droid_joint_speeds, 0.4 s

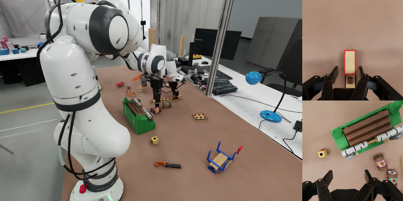R joints -125 4 165 -134 0 130 -124, 367 -205 200, -2 0 -100, 25 97 -1, 84. L joints -50 61 20 -66 -10 137 -27, 673 68 32, 26 -1 -97, -13 -99 -3, 56. Camera 53 -936 716, 30 79 -53, 93 -36 0

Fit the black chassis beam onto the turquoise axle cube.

[0.00, 0.00, 0.00, 0.00, 0.00, -0.01, 0.00, 0.05, 0.02, 0.02, -0.02, 0.04, 0.00, -0.02, 0.00, 0.36]
